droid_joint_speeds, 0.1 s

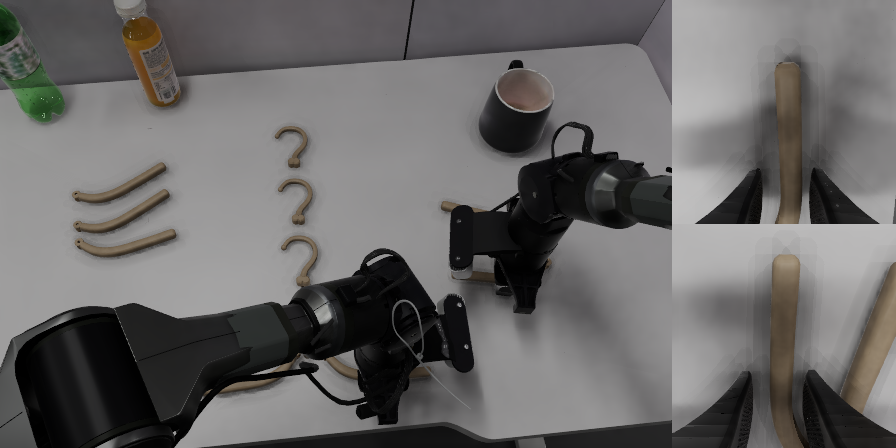R joints 11 110 -53 -3 39 -69, 300 -257 15, -1 1 -100, 99 -17 -1, 26. L joints -65 129 -92 2 57 26, 190 -82 17, 0 0 -100, -100 3 0, 25. Camera 6 -18 714, 49 -4 -87, -7 -100 0

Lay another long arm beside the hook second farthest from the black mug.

[-0.02, 0.00, -0.01, 0.05, 0.01, -0.07, 0.77, 0.04, -0.20, -0.12, -0.01, 0.35, 0.05, 0.73]
